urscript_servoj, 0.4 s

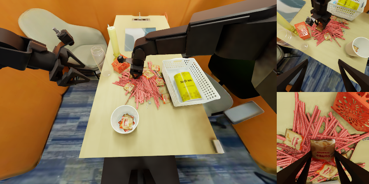R joints -83 10 109 -71 -82 19 60, 590 26 38, 1 13 -99, 99 -13 0, 60. L joints 67 -75 -73 119 82 -18 -50, 464 226 187, 29 -55 -79, -88 -47 1, 82. Torso joints 120. Base. Camera 221 24 443, 51 -2 -86, -2 -100 1
servoj([-1.4504, 0.1705, 1.9075, -1.2344, -1.4383, 0.3344, 1.0454]) # right
rq_move(103) # right
servoj([1.1740, -1.3043, -1.2797, 2.0821, 1.4320, -0.3150, -0.8752]) # left
rq_move(47) # left
set_torso([0.120])
set_base([0.000, 0.000, 0.0000])

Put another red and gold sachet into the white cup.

servoj([-1.4621, 0.1731, 1.9046, -1.2521, -1.4547, 0.3318, 1.0694]) # right
rq_move(110) # right
set_base([0.000, 0.000, 0.0007])
